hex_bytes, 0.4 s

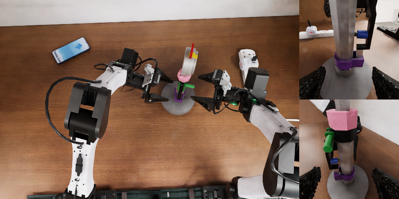R 157 749 326, -91 23 35, 37 3 93, 78. L 58 818 346, 95 20 -23, -23 0 -97, 76. Camera 906, -1 94 35, 100 1 0

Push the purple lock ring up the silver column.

7F97E387D8EB85A78B2AA8008008008008008002FB
